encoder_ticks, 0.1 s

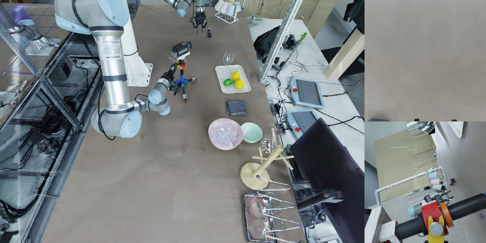R joints 19 -78 85 35 84 123, 343 -150 221, 33 95 0, -33 11 -94, 18. L joints -57 -94 -93 -118 -126 39, 505 534 76, 6 -6 -100, -100 -7 -6, 42. Camera 439 -1150 1009, -3 58 -82, 100 6 0
2262,1161,3010,2445,3009,3446,18,1399,975,985,701,610,2491,42

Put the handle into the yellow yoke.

2260,1162,3007,2450,3007,3441,0,1347,855,1050,961,715,2683,42
